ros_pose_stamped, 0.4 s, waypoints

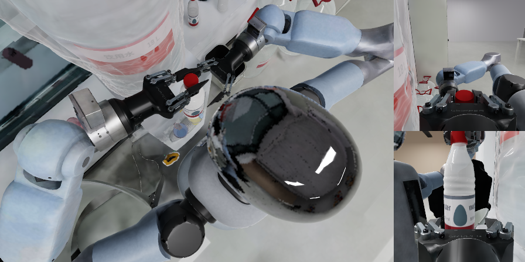R 215 -63 924, -2 100 -9, 100 2 0, 82. L 205 -58 1073, -15 -95 -27, -99 16 0, 31. Camera 75 80 1467, 13 -12 -98, -70 -71 0
right_pose: {position: {x: 0.2152, y: -0.0627, z: 0.9244}, orientation: {x: -0.517, y: -0.528, z: -0.472, w: 0.482}}
right_gripper: {position: 0.0823}
left_pose: {position: {x: 0.2051, y: -0.0582, z: 1.0729}, orientation: {x: 0.517, y: -0.607, z: 0.391, w: 0.460}}
left_gripper: {position: 0.0313}

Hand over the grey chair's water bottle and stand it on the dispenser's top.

right_pose: {position: {x: 0.2074, y: -0.0255, z: 0.9220}, orientation: {x: -0.511, y: -0.530, z: -0.470, w: 0.488}}
right_gripper: {position: 0.0428}
left_pose: {position: {x: 0.2050, y: -0.0581, z: 1.0727}, orientation: {x: 0.517, y: -0.607, z: 0.391, w: 0.460}}
left_gripper: {position: 0.0000}
